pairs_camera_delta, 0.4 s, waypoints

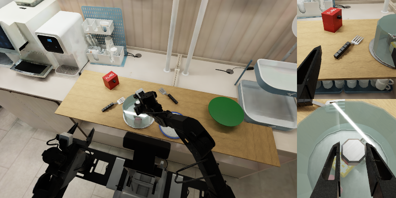R -59 24 873, -50 -23 83, 80 -49 35, 26. L -295 132 715, 26 -76 60, 96 23 -13, 77. Camera 904, 0 -58 -82

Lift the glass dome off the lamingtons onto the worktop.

R: position x=-2 y=-27 z=-53 rotation rx=-0.5 ry=+0.1 rz=-0.5 grip=-26 | L: position x=+16 y=-54 z=-10 rotation rx=-6.3 ry=-6.0 rz=+8.6 grip=-30
